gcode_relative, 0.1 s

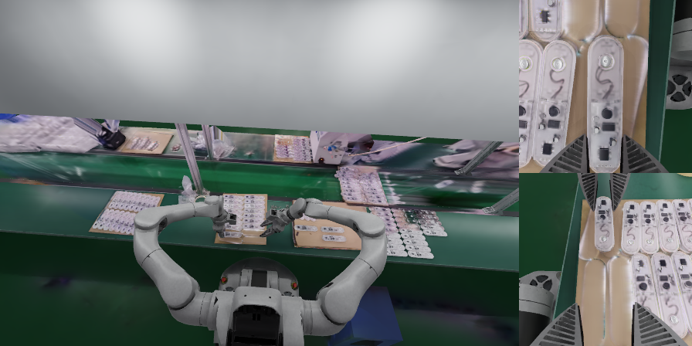R 464 -2 94, -2 58 -81, 100 4 0, 54. L 455 233 37, -1 0 -100, -100 -4 1, 33. Camera -99 -4 1255, 65 3 -76, 7 -100 2

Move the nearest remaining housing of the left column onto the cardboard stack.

T1 G91 G1 X0.0 Y0.0 Z0.0 A0.0 B0.0 C0.0 S56.4
T2 G91 G1 X-0.6 Y-13.1 Z8.1 A0.0 B0.0 C0.0 S25.1
